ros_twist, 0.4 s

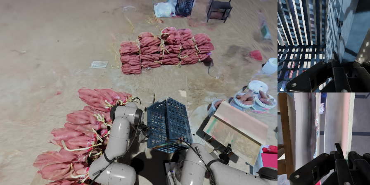R 175 -722 321, 72 -69 0, 1 1 100, 8. L 451 -64 168, 37 -75 -55, 7 62 -78, 12. Camera -93 77 1508, 61 -3 -79, -7 -100 -1

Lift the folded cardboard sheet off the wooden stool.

right_twist: {linear: {x: 0.008, y: 0.033, z: 0.140}, angular: {x: -0.01, y: -0.02, z: 0.16}}
right_gripper: {position: 0.000}
left_twist: {linear: {x: -0.010, y: -0.076, z: 0.065}, angular: {x: 0.37, y: 0.12, z: -0.17}}
left_gripper: {position: 0.000}
